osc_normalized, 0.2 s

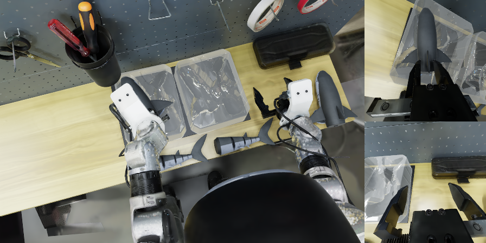R 321 -238 74, 91 8 -42, 7 -100 -4, 83. L 326 93 82, 50 5 -86, 32 -94 13, 25. Camera 126 47 839, 21 -5 -98, -24 -97 0

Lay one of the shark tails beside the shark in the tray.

[0.000, 0.000, 0.000, 0.000, 0.000, 0.000, -1.00, -0.022, 0.002, 0.043, -0.004, 0.008, -0.006, 0.37]
